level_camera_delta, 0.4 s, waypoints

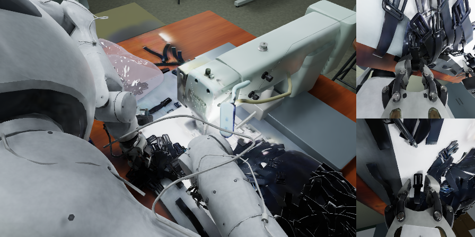R 97 701 319, 14 98 13, 77 -19 61, 34. L -108 693 420, 23 97 -7, 94 -24 -24, 18. Camera 720, 0 75 66, 100 0 0

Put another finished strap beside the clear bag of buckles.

R500500500500500499501 L490486491500501500482
